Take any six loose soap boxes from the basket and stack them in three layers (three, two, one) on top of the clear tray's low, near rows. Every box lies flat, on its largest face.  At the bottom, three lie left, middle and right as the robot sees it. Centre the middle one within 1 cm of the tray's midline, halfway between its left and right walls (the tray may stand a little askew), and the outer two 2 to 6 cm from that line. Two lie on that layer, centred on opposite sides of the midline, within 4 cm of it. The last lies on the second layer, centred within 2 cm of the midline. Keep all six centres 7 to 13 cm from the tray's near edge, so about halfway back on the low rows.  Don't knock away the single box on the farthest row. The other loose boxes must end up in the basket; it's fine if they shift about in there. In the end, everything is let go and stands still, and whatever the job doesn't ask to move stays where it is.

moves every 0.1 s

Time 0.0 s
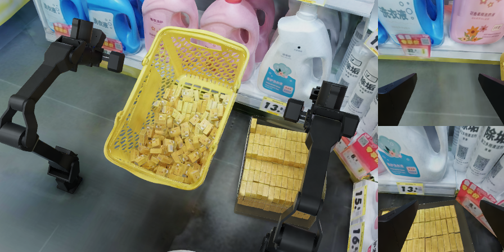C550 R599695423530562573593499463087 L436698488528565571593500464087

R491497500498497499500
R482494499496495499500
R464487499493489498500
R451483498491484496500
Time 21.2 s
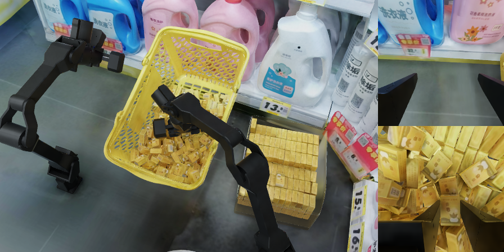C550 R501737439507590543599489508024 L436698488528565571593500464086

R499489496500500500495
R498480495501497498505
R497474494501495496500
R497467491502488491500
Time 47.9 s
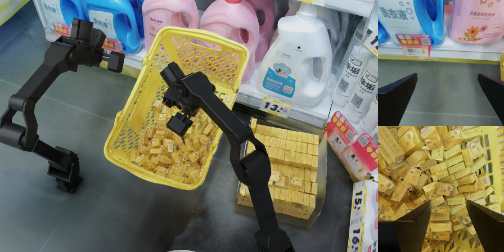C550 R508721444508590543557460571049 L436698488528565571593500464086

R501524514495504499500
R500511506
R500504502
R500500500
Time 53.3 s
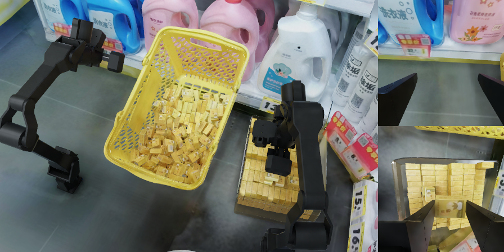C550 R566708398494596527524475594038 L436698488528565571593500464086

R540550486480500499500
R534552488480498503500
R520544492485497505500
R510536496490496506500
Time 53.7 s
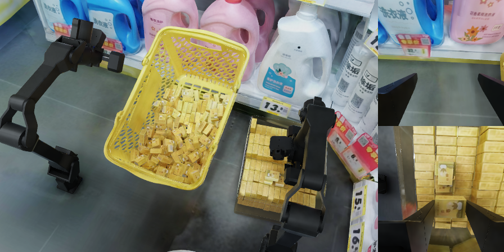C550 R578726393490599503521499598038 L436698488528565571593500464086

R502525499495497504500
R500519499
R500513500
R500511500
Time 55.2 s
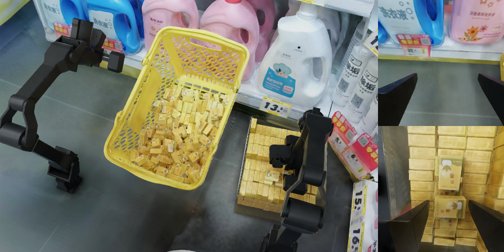C550 R578736393487599500519503598053 L436698488528565571593500464086

hold
R500493500
R500486500
R500476501502505497500
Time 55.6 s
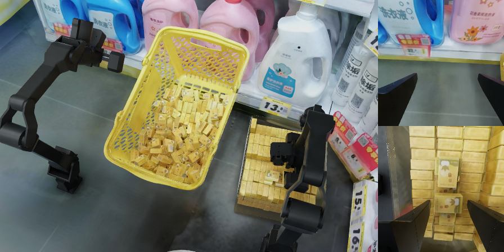C550 R578732393488599501520502598052 L436698488528565571593500464086

R499470501502510495500
R489457505508524494500
R479449508514535493500
R465446512519537499500
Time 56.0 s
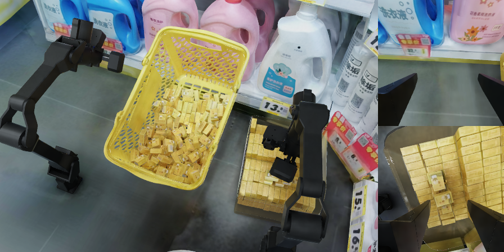C550 R572715396499599516553487584052 L436698488528565571593500464086

R456448514520534505500
R450451515519529512500
R448454516518528516500
R446458517515528521500
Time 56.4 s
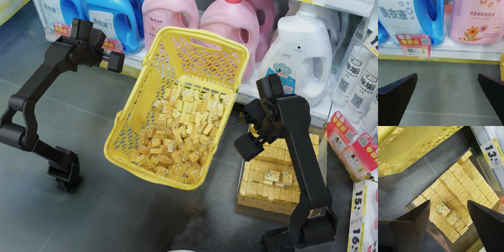C550 R552696402497591541584480550052 L436698488528565571593500464086

R443460519513528525500
R442466522509530528500
R440471523507531530500
R442480526503533531500
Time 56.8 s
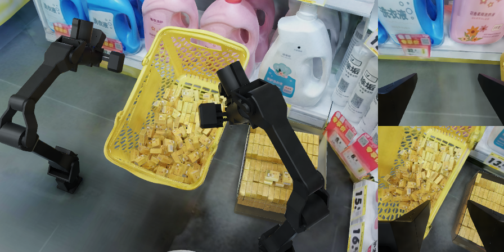C550 R529683411486582556599511508052 L436698488528565571593500464086

R444488528500535532500
R450499530497536532500
R453505531496536531500
R458514533493535532500
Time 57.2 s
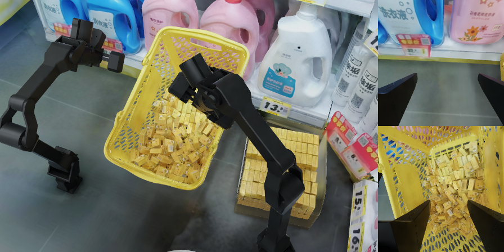C550 R508684423483577562577549460052 L436698488528565571593500464086

R461520534492534533500
R466527535490532534500
R469531534488530535500
R475536534485527536500
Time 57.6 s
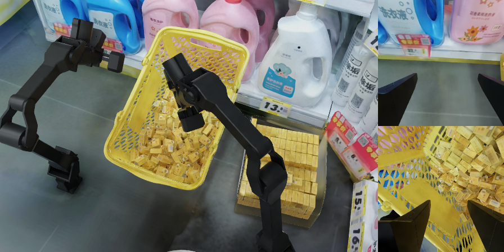C550 R495696436476576560523565427052 L436698488528565571593500464086

R479539533482524536500
R484539530480521537500
R486538527479519539500
R486533522480514537500
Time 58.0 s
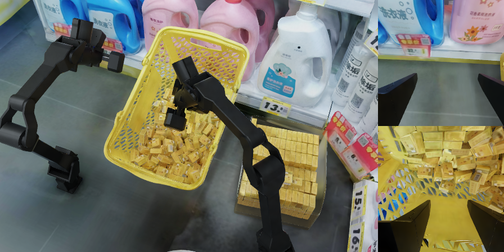C550 R488712447454573550469540414052 L436698488528565571593500464086

R485529520481510535500
R487520513486505526500
R490513508490502518500
R495506503495501508500
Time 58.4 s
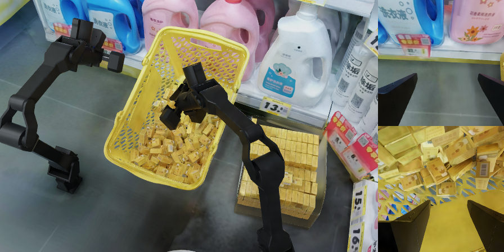C550 R484719452435563543453511412052 L436698488528565571593500464086

R498502501498501503500
hold
hold
hold
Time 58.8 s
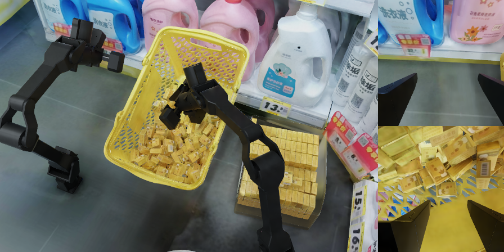C550 R483719453435563543452510413052 L436698488528565571593500464086

hold
R495504503502498499500
R490508507504496497500
R487511510505495497500
R487512510505495497500
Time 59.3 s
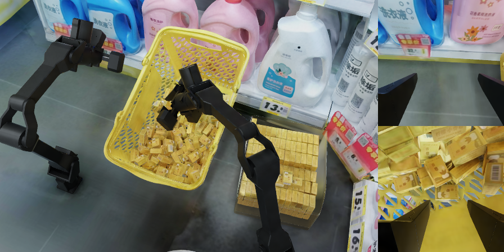C550 R480723455435563542457515411052 L436698488528565571593500464086

R490509508503497498500
R492506506
R494504505
R495504503
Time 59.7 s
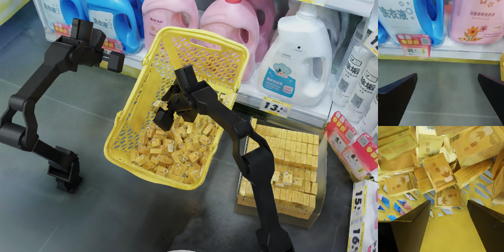C550 R477726457435563542460518410052 L436698488528565571593500464086

R497503502
R499501502
R500501501500501500480
R500500501500501500480
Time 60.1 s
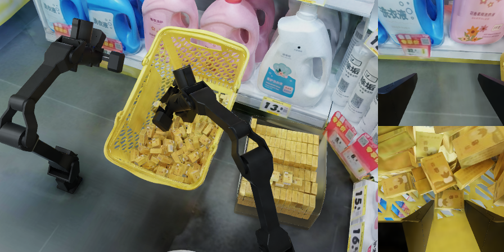C550 R476726457435563542459518410039 L436698488528565571593500464086

R501501501500500500491
hold
R505495498500500500495
R509490495500500500495
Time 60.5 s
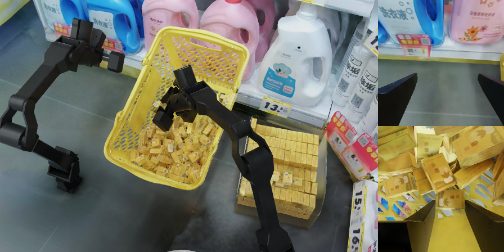C550 R477725457435563542459517410037 L436698488528565571593500464086

R515484492503500495505
R518480489506501489500
R516482489507500486500
R513484492508500486500
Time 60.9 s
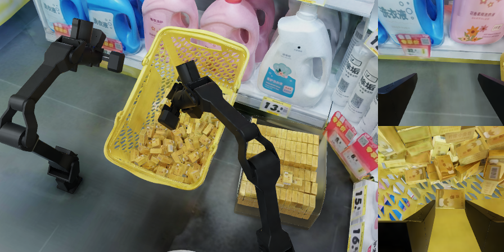C550 R483718453444568547463530412037 L436698488528565571593500464086

R506492495505499492500
R502497499502500497500
hold
hold
